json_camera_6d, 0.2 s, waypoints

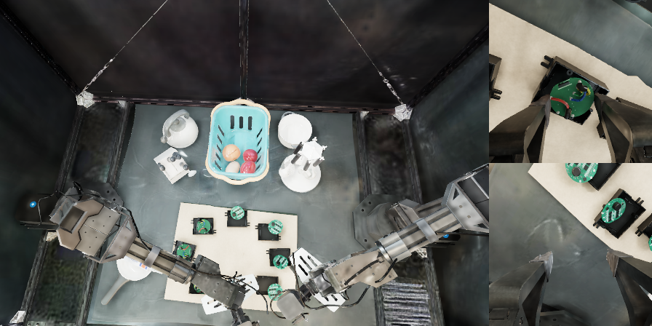R 162 300 772, -9 38 92, -63 -74 24, 54. L -41 370 849, -3 40 92, -91 36 -19, 41. Camera 959, 1 -34 -94
{"right": {"position": [0.162, 0.300, 0.772], "rotation": [-0.772, 0.559, -0.303, -0.630, -0.738, 0.243], "gripper": 0.054}, "left": {"position": [-0.041, 0.370, 0.849], "rotation": [0.407, 0.843, -0.352, -0.913, 0.362, -0.188], "gripper": 0.041}}

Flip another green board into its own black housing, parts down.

{"right": {"position": [0.162, 0.300, 0.772], "rotation": [-0.772, 0.560, -0.303, -0.630, -0.738, 0.242], "gripper": 0.054}, "left": {"position": [-0.041, 0.368, 0.849], "rotation": [0.407, 0.846, -0.344, -0.913, 0.363, -0.189], "gripper": 0.056}}
